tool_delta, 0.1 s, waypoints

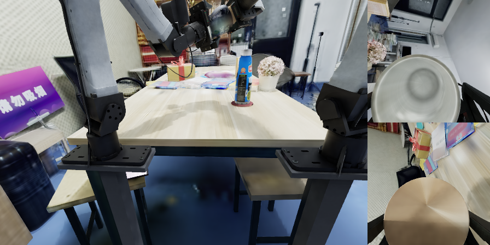R 161 -85 702, -42 45 79, 34 88 -33, 79. L 110 -76 695, 64 -27 71, -32 -95 -8, 98. Camera 231, -2 40 92, 100 6 0

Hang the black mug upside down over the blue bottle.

R503495495502500501458 L500493467502499500499
